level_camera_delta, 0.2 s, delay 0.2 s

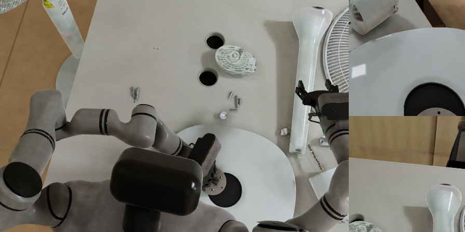R 354 1033 359, -3 58 81, 100 -1 5, 64. L 105 1164 138, 54 79 -29, -48 0 -88, 6. Camera 1253, 0 97 26, 100 0 0

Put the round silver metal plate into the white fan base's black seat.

L526505483500500499494
